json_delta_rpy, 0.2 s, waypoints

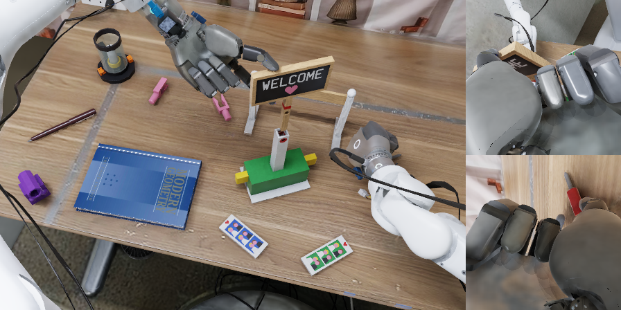R 601 -149 29, 44 -56 -70, -84 -52 -12, 31, tips -44 -144 235, -41 -182 234, -11 -138 135, 9 -142 131, 21 -151 119. L 498 102 338, -53 -85 3, -4 -1 -100, 66, tips -63 134 231, -64 215 230, -18 148 133, 0 151 127, 13 162 117. Camera 28 57 903, 51 11 -86, 20 -98 0

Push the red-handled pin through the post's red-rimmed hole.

{"right": {"position": {"x": 1.8, "y": -5.5, "z": -6.5}, "rotation": {"roll": -0.4, "pitch": 0.6, "yaw": 0.0}, "grip": 0.34, "thumb": {"thumb_x": 0.5, "thumb_y": -1.1, "thumb_z": -0.3}, "index": {"index_x": 0.5, "index_y": 1.3, "index_z": -0.3}, "middle": {"middle_x": 0.0, "middle_y": 0.1, "middle_z": 0.1}}, "left": {"position": {"x": 0.1, "y": 0.5, "z": -0.4}, "rotation": {"roll": 0.0, "pitch": -0.3, "yaw": 0.0}, "grip": 0.24, "thumb": {"thumb_x": 0.0, "thumb_y": -0.1, "thumb_z": 0.0}, "index": {"index_x": 0.1, "index_y": -0.2, "index_z": 0.0}, "middle": {"middle_x": 0.1, "middle_y": -0.1, "middle_z": 0.1}, "little": {"little_x": 0.0, "little_y": 0.1, "little_z": -0.1}}}
